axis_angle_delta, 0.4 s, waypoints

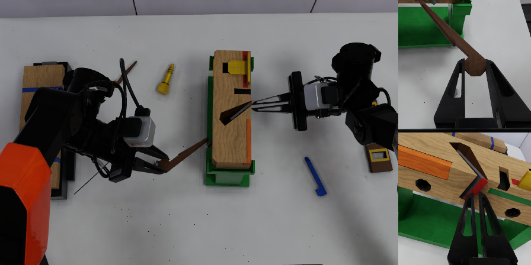R 371 -54 136, -7 99 -10, 95 9 28, 6. L 266 121 130, -21 -78 -59, -98 15 15, 21. Camera 75 57 913, 30 0 -95, -2 -100 0

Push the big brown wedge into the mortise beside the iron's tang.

right position: -0.1 0.2 -0.1; rotation: -0.26 0.71 -0.66 0.5; gripper: 0.5
left position: 0.3 -0.7 0.1; rotation: -0.23 -0.40 -0.89 0.6; gripper: 0.0
